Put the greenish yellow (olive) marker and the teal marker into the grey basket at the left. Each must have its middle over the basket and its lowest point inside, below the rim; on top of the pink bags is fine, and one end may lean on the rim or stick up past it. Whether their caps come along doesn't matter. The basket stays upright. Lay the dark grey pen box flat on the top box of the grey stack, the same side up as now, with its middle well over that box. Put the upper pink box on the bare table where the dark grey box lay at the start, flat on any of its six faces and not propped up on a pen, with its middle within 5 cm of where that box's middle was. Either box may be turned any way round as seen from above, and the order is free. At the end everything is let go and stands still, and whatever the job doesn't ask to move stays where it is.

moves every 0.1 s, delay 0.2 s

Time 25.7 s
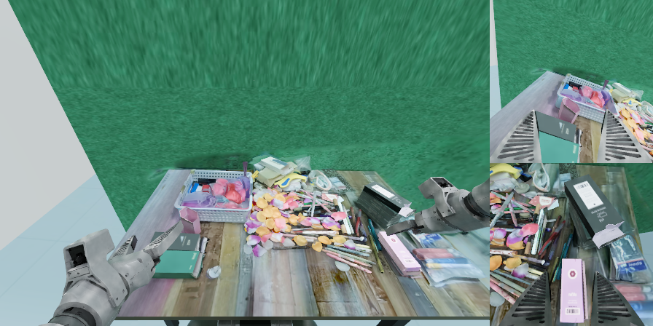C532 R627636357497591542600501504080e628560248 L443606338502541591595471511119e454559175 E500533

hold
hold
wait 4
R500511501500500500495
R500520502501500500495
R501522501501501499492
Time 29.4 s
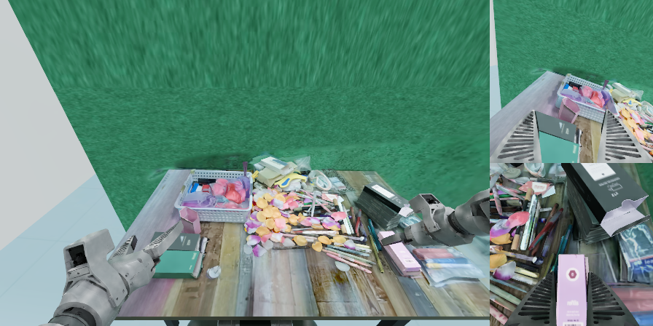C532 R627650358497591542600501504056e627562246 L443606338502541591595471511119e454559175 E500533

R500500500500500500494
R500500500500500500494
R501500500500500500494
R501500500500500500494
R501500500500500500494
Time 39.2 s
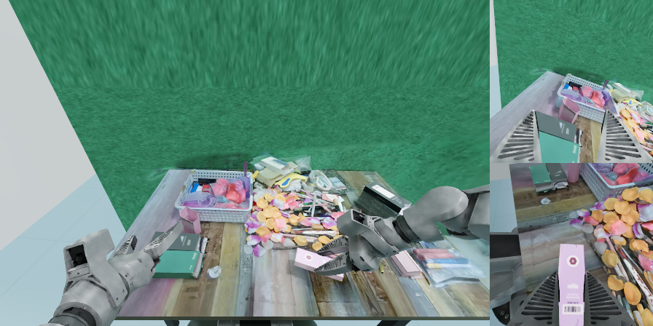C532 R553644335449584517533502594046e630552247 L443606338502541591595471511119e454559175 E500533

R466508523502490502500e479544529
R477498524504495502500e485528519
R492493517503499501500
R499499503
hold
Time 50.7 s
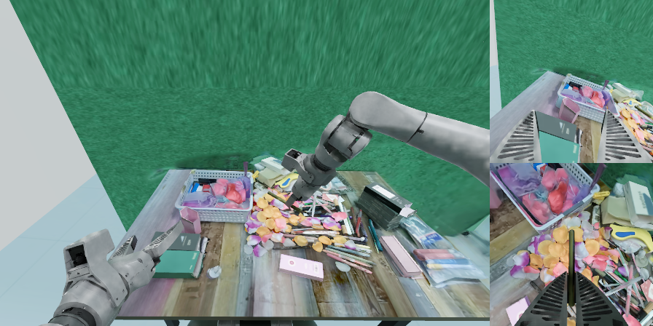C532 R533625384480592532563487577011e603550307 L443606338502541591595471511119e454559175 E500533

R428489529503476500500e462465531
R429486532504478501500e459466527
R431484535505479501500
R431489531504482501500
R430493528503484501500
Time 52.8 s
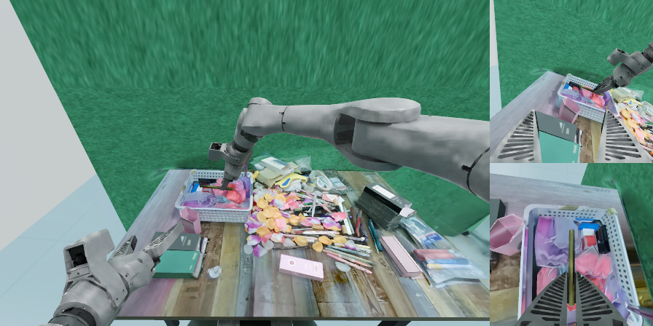C532 R476631410466591524515480597011e554544323 L443606338502541591595471511119e454559175 E500533

R497513497
R494525496
R494525495
R495519496500500501500
R497512498
R499508499
R500503501
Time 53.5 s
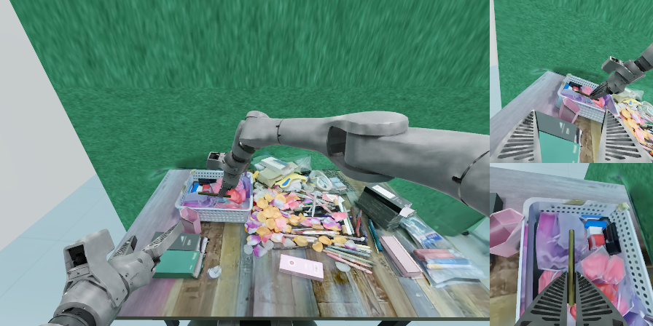C532 R473641408466591523515481597011e552548322 L443606338502541591595471511119e454559175 E500533

hold
hold
hold
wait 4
R500499500500500500514
R500499500500500500512
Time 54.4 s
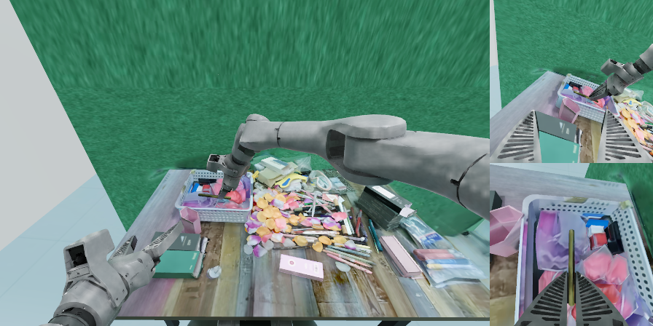C532 R473642408466591524515481597011e551549321 L443606338502541591595471511119e454559175 E500533

R500500501500500500507
hold
hold
hold
R502484497
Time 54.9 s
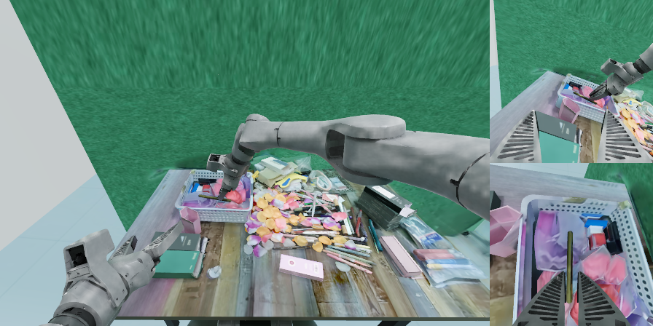C532 R473642408466591524515480597022e552548322 L443606338502541591595471511119e454559175 E500533

R505468496
R522453498500505500500
R537448497500509499500
R556464495499514498500
R566480493498517499500
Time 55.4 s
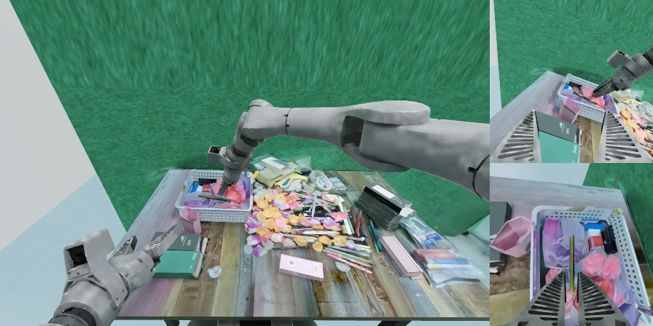C532 R479628404467591524519482596022e562544323 L443606338502541591595471511119e454559175 E500533

R573497490497519499500
R574507487497520499500e542523486
R573512484496521499500
R573515481495522500500
R573516480496522500500
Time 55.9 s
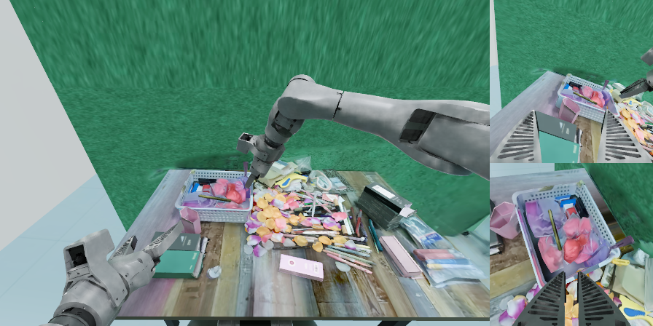C532 R510621400475591532550484585022e584545320 L443606338502541591595471511119e454559175 E500533

R574509487498523501500
R574508488498524502500
R573511485498523502500
R571512484499523502500e550496462
R571509485500524503500e551489457
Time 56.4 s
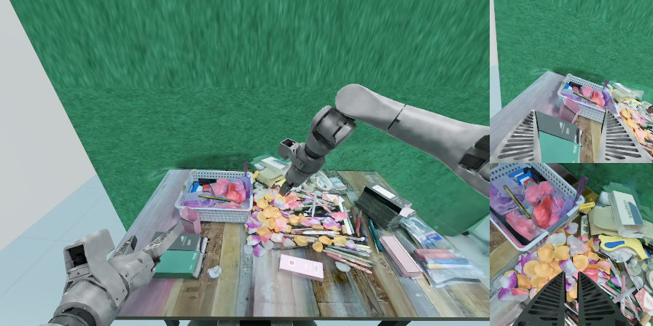C532 R543625392484592536580491560022e603551307 L443606338502541591595471511119e454559175 E500533

R573501491503524503500
R573502490503524503500
R570507485503523504500
R571507485503523503500
R570508483503521503500
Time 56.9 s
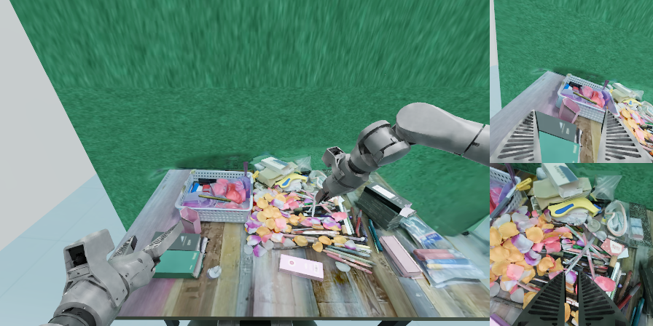C532 R576628386494590544597496523022e623548285 L443606338502541591595471511119e454559175 E500533

R569507484504520503500
R569512486505520502500
R569518488505519501500
R562541479501517502500e501522463
R564555475500517501500e499522464
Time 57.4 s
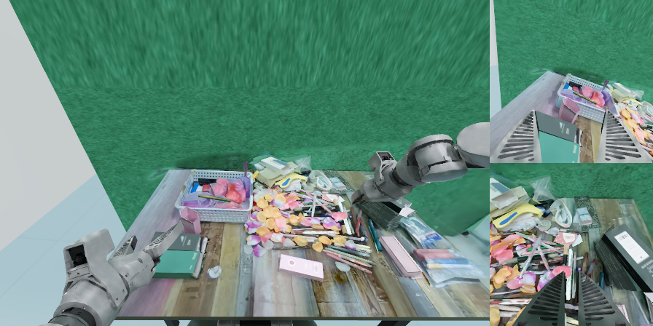C532 R603626384503584553600500493022e631545265 L443606338502541591595471511119e454559175 E500533

R556556477499514501500e497525471
R542554479497509501500e494529480
R521545479495504501500
R505522490
R501506499
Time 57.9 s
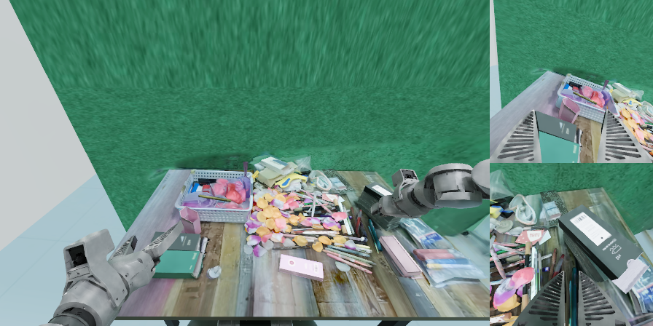C532 R623643379511584552598501478022e630553257 L443606338502541591595471511119e454559175 E500533

R500503499e497509499
R499501499e497508499
R499503497
R499502497
hold
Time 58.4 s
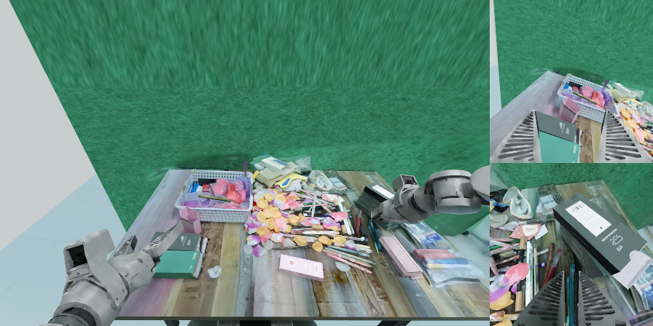C532 R623645379510585552598502478022e629557257 L443606338502541591595471511119e454559175 E500533

hold
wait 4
R500502501
R501504502
R501505503
R500503505e490521501
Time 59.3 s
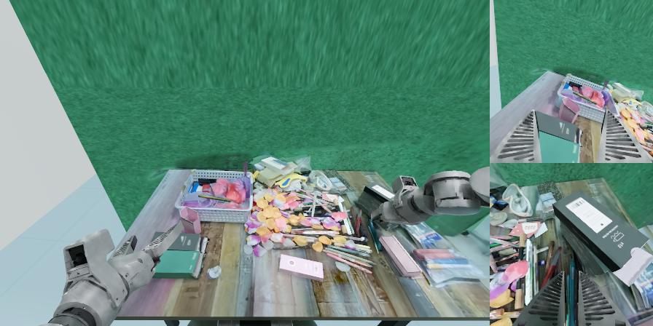C532 R623646378511585552598501478022e628559257 L443606338502541591595471511119e454559175 E500533

R500503505e488524502
R498510500
R499509500
R500505503
R500504504501499500500e492513503
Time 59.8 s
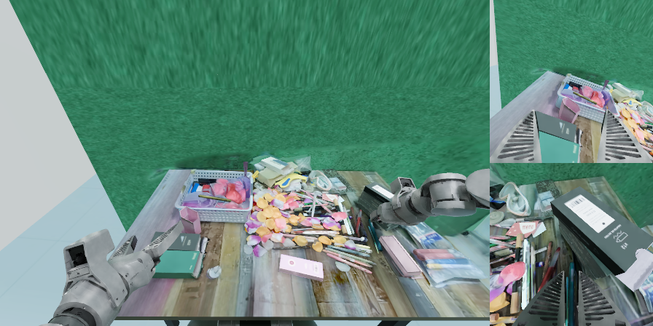C532 R624648380511585552598501478022e625565257 L443606338502541591595471511119e454559175 E500533

R500504505e491514503
R497509501
R498507501
R500503504
R500503505
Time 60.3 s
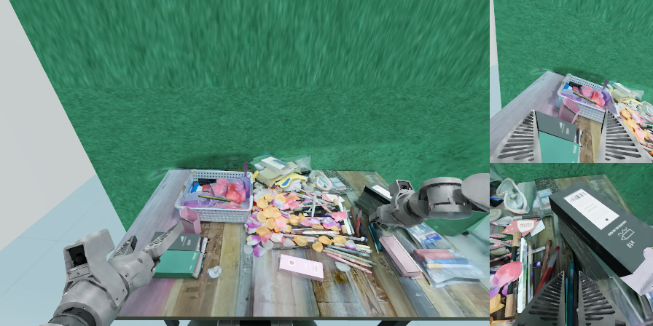C532 R624651381511585552598501479022e623569258 L443606338502541591595471511119e454559175 E500533

R500503505
R500503505
R500504504
R500504504
R500503505e495506504
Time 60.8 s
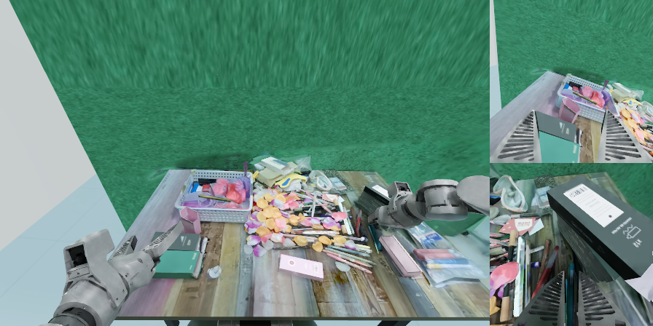C532 R624653382511585552598501479022e622571259 L443606338502541591595471511119e454559175 E500533

R500503506e495506505
R499503505
R499503504
R500504504
R500503505
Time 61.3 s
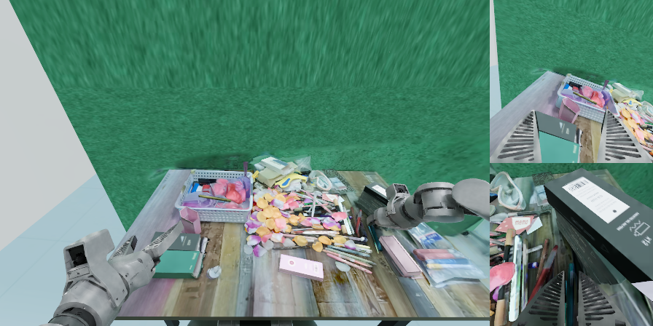C532 R624656382511585552598501479022e620572260 L443606338502541591595471511119e454559175 E500533

R500500505
R499499503
R499499503
R499499503
R499499502
R500500500
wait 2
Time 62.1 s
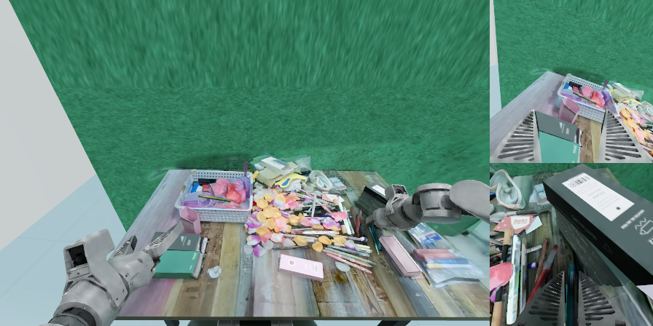C532 R624657383510585552598501479022e620573260 L443606338502541591595471511119e454559175 E500533

hold
hold
R500500500500500500495
R500500500500500500495
R500500500500500500490
R500500500500500500492
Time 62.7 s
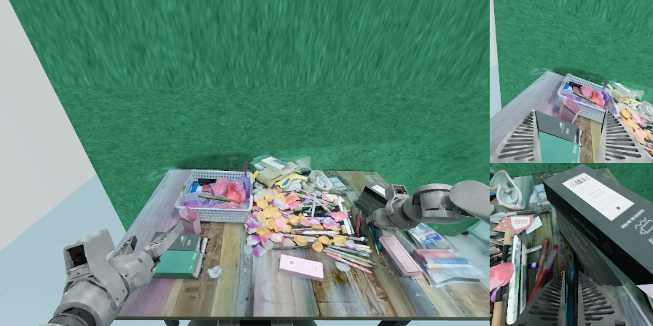C532 R624657383510585552598501479017e620573260 L443606338502541591595471511119e454559175 E500533

R500500500500500500494
R500500501500500500495
R500500501500500500495
R500499501500500500495
R500494500500500500505
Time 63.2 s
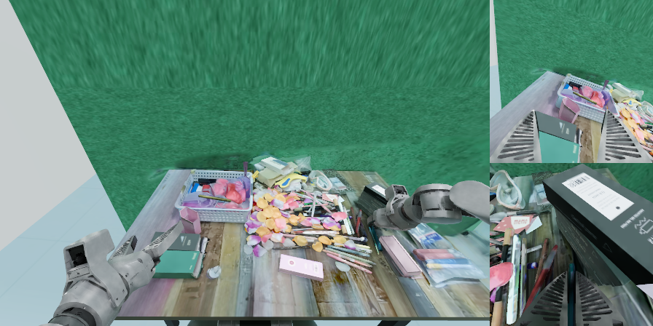C532 R624657383510585552598501479011e620573260 L443606338502541591595471511119e454559175 E500533

R500488501
R499478498
R497472494
R492472490
R488474488
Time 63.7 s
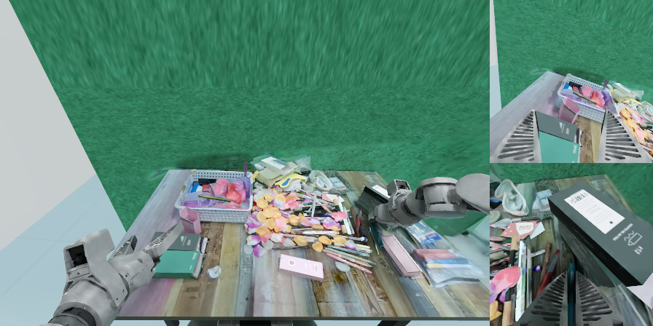C532 R624648383510584553598502478011e621571260 L443606338502541591595471511119e454559175 E500533

R492486492
R498497496e498503500
R500501498e497504501
R499501498
R501501499
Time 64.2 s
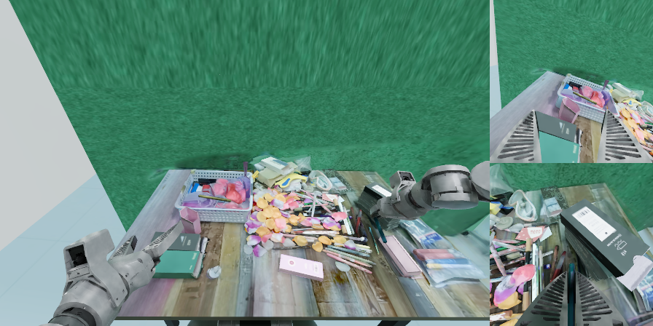C532 R620641380510584553598501479011e623568258 L443606338502541591595471511119e454559175 E500533

hold
hold
R488490498
R475480497499499499500
R456473500500491498500
R445469503501485497500
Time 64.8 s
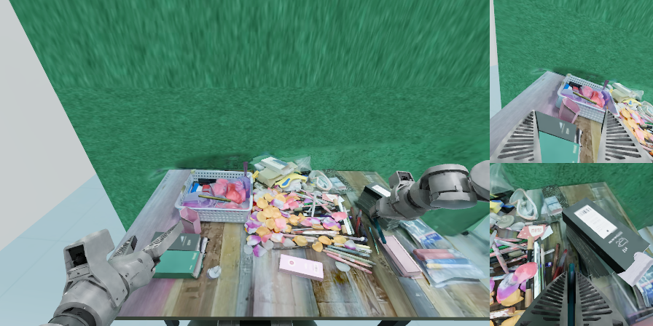C532 R616639379511585551598500479011e623568260 L443606338502541591595471511119e454559175 E500533

R438473506501482497500
R437477511501481496500e498491529
R435481515502480496500e494493534
R439478521504479496500
R435482521504478496500
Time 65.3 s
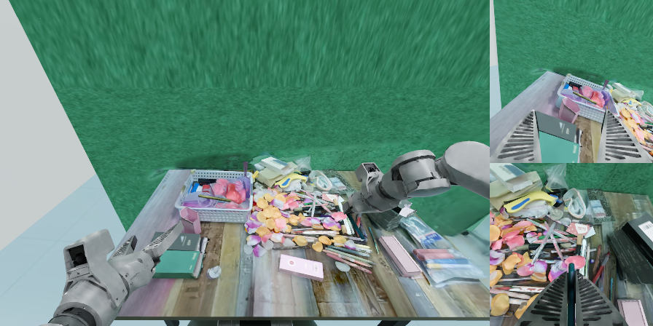C532 R586632379500586551599494509011e620568270 L443606338502541591595471511119e454559175 E500533

R431485518503477497500
R430486518503476498500e480497539
R432487517503476497500e481492539
R435482519504477497500
R432484518504476498500
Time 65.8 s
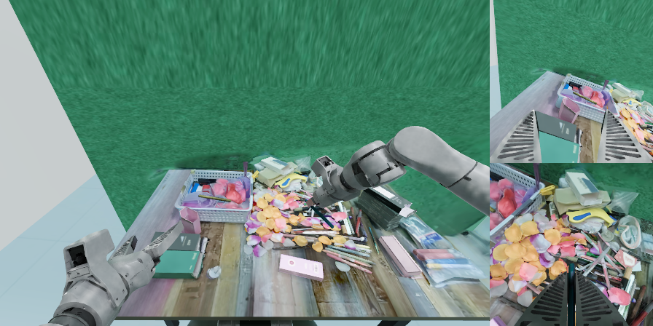C532 R553629386484585550587488548011e611569287 L443606338502541591595471511119e454559175 E500533

R431487515503476499500
R431487514503476499500e484475534
R432485516504477499500e485469535
R434477523505478500500
R432479521505478500500
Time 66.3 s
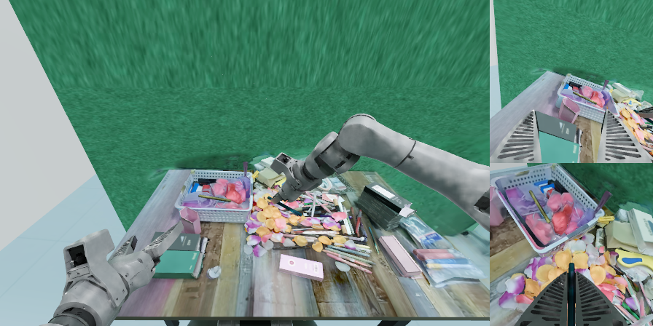C532 R520629391468585542559483579011e600563303 L443606338502541591595471511119e454559175 E500533

R430481518505479501500
R429484516504480501500
R429486515503480501500
R429488513503483501500
R429490511503485501500
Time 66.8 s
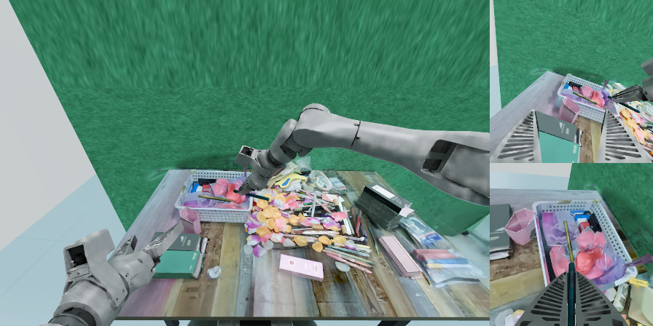C532 R488626398454583531527480594011e585553316 L443606338502541591595471511119e454559175 E500533

R438498507502491500500
R449504506501497500500e449506502
R468512502e465511497
R481521496
R492517498
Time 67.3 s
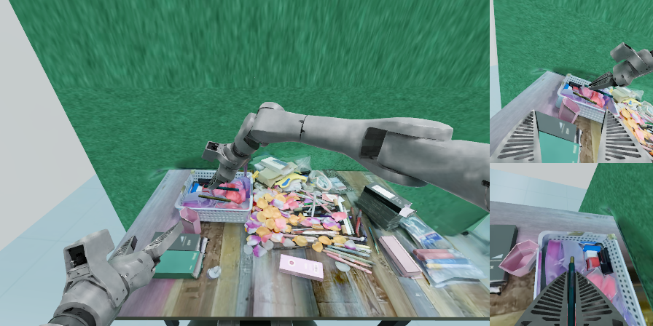C532 R462626403451583527515477596011e565551322 L443606338502541591595471511119e454559175 E500533

R496512498
R498506500
R499503500
hold
hold
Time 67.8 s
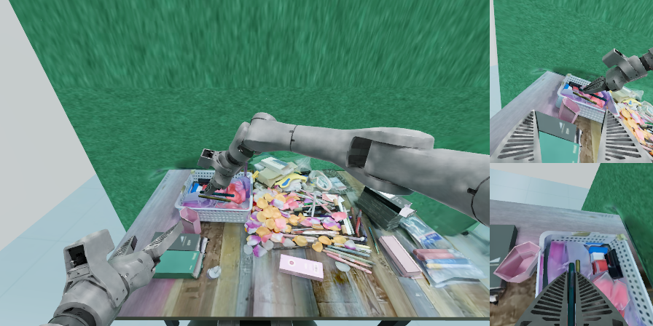C532 R461631403451583527515478596011e560554320 L443606338502541591595471511119e454559175 E500533

hold
R499513500
R499525501
R499526499501499500500
R498519499
R499512499
R499507500
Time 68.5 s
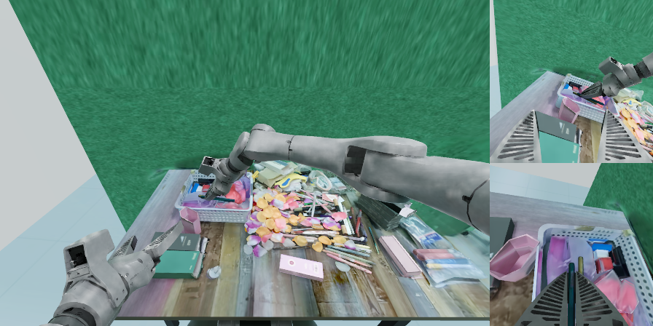C532 R460640403450582527514476596011e559557319 L443606338502541591595471511119e454559175 E500533

R499503500
hold
hold
hold
R500500500500500500523
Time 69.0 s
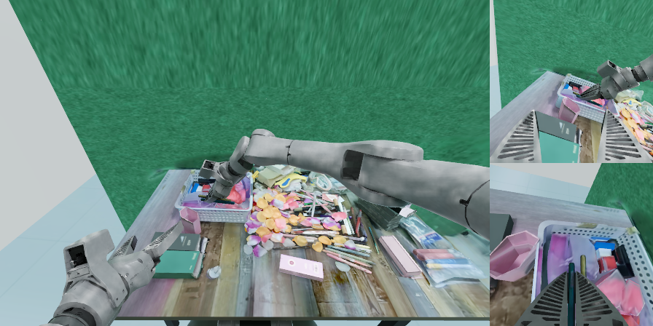C532 R460641403450582527514477596011e559558318 L443606338502541591595471511119e454559175 E500533

R500500500500500500523
R500500500500500500515
hold
hold
hold
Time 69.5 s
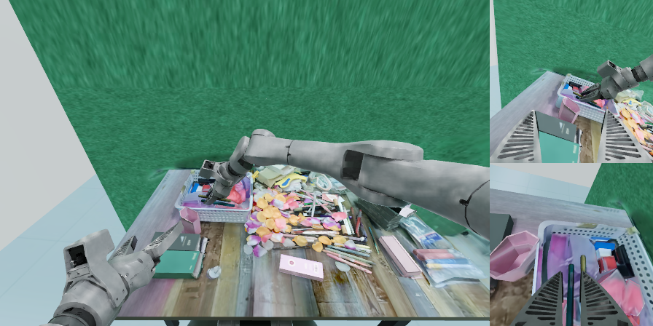C532 R460642403450582527514477596032e560558318 L443606338502541591595471511119e454559175 E500533

hold
R502485499
R505470498
R516452495499502500500
R525443491499504499500
R538448485498507496500
R546456480496509495500
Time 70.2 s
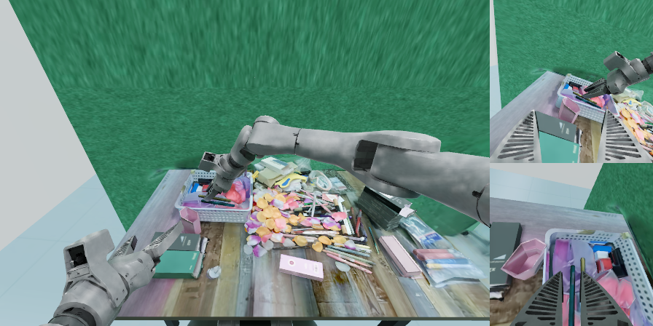C532 R464627398451583526515478596032e566553320 L443606338502541591595471511119e454559175 E500533

R545470479496509495500
R540479482497507495500
R531488484498505497500
R524491488498504498500
R517497490498502498500
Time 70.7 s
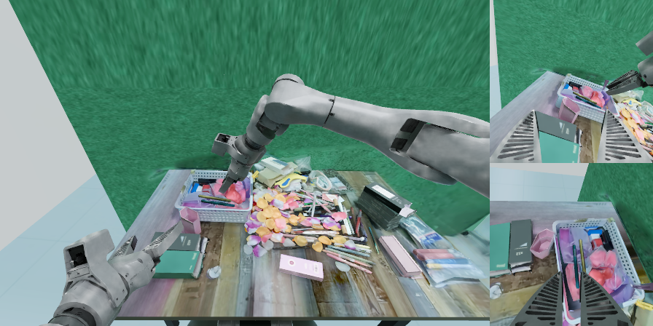C532 R482612389460587527526482595032e577547321 L443606338502541591595471511119e454559175 E500533

R511497494
R505498497e508491501
R503498500e505491502
R501494505
R501495504
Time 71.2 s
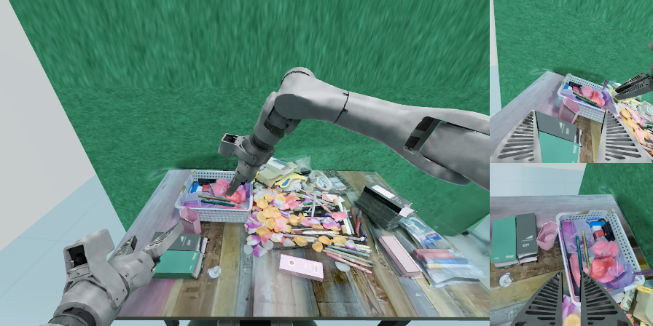C532 R487612384462589526527484595032e581546321 L443606338502541591595471511119e454559175 E500533

R501496503
R501496503
R500496503
R500496503
R500496502
R500496502
R501496502
R501496502
R500496502
R500496502
R500496502
R500496502
R500496502
R501497502
R501498501
hold
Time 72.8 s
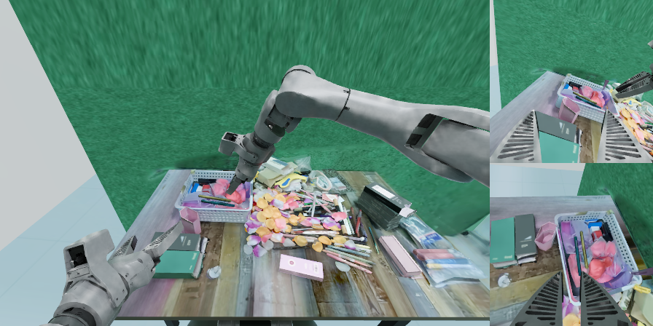C532 R487611385462589526527484595032e581545321 L443606338502541591595471511119e454559175 E500533

hold
hold
hold
hold
hold
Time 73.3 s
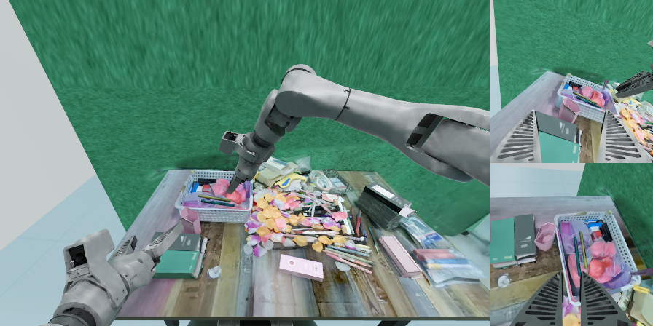C532 R487611385462588526527484595032e581545321 L443606338502541591595471511119e454559175 E500533

hold
hold
hold
hold
hold
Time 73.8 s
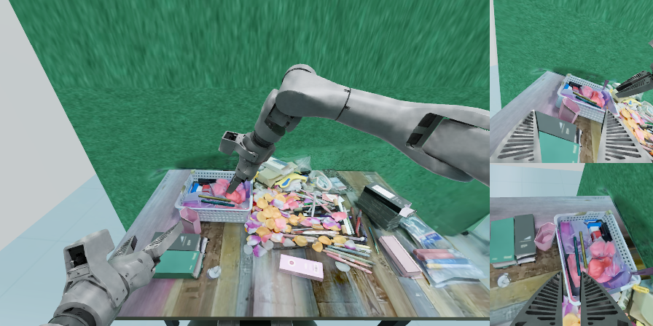C532 R487611385462589526527483595032e581545321 L443606338502541591595471511119e454559175 E500533

hold
hold
hold
hold
hold
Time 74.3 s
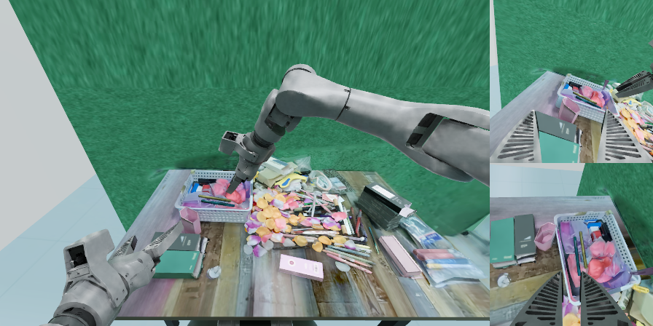C532 R487611385462589526527483595032e581545321 L443606338502541591595471511119e454559175 E500533

done
